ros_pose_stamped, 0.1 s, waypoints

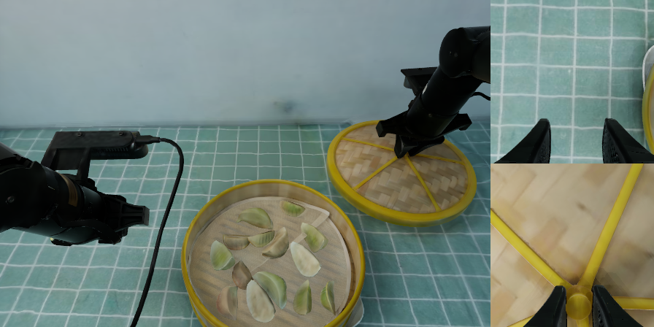R 455 -260 103, 22 2 -98, 8 -100 -1, 15. L 266 200 162, 41 -1 -91, -2 -100 0, 28. Camera 14 13 538, 69 2 -72, -1 -100 -3
right_pose: {position: {x: 0.4548, y: -0.2598, z: 0.1028}, orientation: {x: -0.993, y: -0.038, z: -0.110, w: 0.007}}
right_gripper: {position: 0.0147}
left_pose: {position: {x: 0.2664, y: 0.1997, z: 0.1615}, orientation: {x: 0.977, y: -0.008, z: 0.212, w: 0.003}}
left_gripper: {position: 0.0283}

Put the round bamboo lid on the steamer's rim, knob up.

right_pose: {position: {x: 0.4564, y: -0.2598, z: 0.1105}, orientation: {x: -0.992, y: -0.036, z: -0.124, w: 0.003}}
right_gripper: {position: 0.0000}
left_pose: {position: {x: 0.2661, y: 0.2004, z: 0.1614}, orientation: {x: 0.978, y: -0.007, z: 0.210, w: 0.000}}
left_gripper: {position: 0.0289}
